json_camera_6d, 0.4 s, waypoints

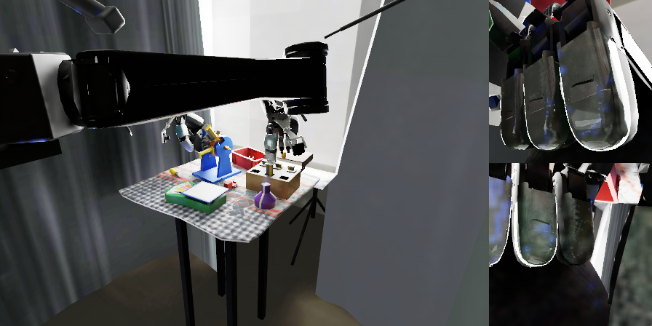R 86 -7 869, -68 61 40, -39 16 -91, 15, tips 52 93 64, 58 55 70, 21 78 1, 33 77 -15, 45 76 -30. L -182 -52 1025, 48 77 -42, 71 -5 71, 13, tips 28 -99 67, 31 -62 74, 12 -85 1, 27 -83 -11, 43 -81 -24. Camera 416, 0 -93 -37
{"right": {"position": [0.086, -0.007, 0.869], "rotation": [0.619, 0.775, -0.127, -0.391, 0.164, -0.906], "gripper": 0.015, "thumb": [0.052, 0.093, 0.064], "index": [0.058, 0.055, 0.070], "middle": [0.021, 0.078, 0.001], "ring": [0.033, 0.077, -0.015], "little": [0.045, 0.076, -0.030]}, "left": {"position": [-0.182, -0.052, 1.025], "rotation": [-0.523, 0.636, 0.568, 0.706, -0.050, 0.706], "gripper": 0.013, "thumb": [0.028, -0.099, 0.067], "index": [0.031, -0.062, 0.074], "middle": [0.012, -0.085, 0.001], "ring": [0.027, -0.083, -0.011], "little": [0.043, -0.081, -0.024]}}

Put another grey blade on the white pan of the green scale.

{"right": {"position": [0.062, -0.035, 0.843], "rotation": [0.325, 0.869, -0.373, -0.588, -0.123, -0.799], "gripper": 0.000, "thumb": [0.052, 0.093, 0.064], "index": [0.058, 0.054, 0.071], "middle": [0.021, 0.078, 0.001], "ring": [0.033, 0.077, -0.015], "little": [0.045, 0.076, -0.030]}, "left": {"position": [-0.182, -0.054, 1.026], "rotation": [-0.522, 0.637, 0.567, 0.696, -0.066, 0.715], "gripper": 0.000, "thumb": [0.028, -0.099, 0.067], "index": [0.031, -0.062, 0.074], "middle": [0.012, -0.085, 0.001], "ring": [0.027, -0.083, -0.011], "little": [0.043, -0.081, -0.024]}}
